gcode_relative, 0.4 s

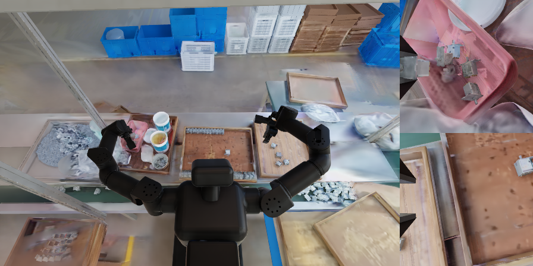R 463 -378 217, -11 16 -98, 96 -24 -15, 39. L 555 578 157, 47 26 -84, -52 85 -4, 22. Camera -198 20 1274, 56 3 -83, 1 -100 -2

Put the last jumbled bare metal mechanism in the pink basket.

T1 G91 G1 X0.0 Y0.0 Z0.0 A0.0 B0.0 C0.0 S38.0
T2 G91 G1 X-0.5 Y0.2 Z-23.4 A0.3 B-0.6 C-1.2 S9.4
